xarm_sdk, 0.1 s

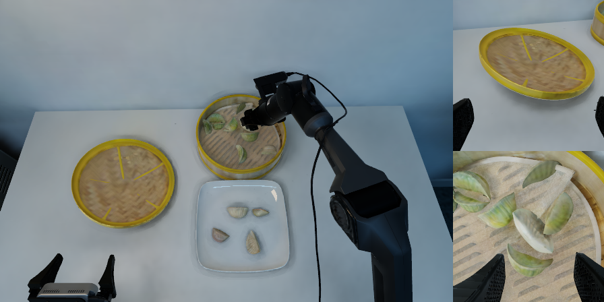R 533 -101 98, 32 24 -92, 35 -93 -12, 56. L 174 288 149, 93 -3 -36, -5 -100 -6, 99. Camera 88 -1 773, 46 -1 -89, -4 -100 0
right.set_servo_cartesian([532.5, -100.6, 98.2, -172.4, -22.5, 17.8])
right.set_gripper_position(480)
left.set_servo_cartesian([173.6, 287.7, 148.6, -171.2, -68.4, -11.2])
left.set_gripper_position(850)

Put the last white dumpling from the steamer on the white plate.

right.set_servo_cartesian([535.1, -99.9, 93.4, -172.4, -22.8, 17.5])
right.set_gripper_position(481)
left.set_servo_cartesian([173.6, 287.6, 148.6, -171.4, -68.4, -11.1])
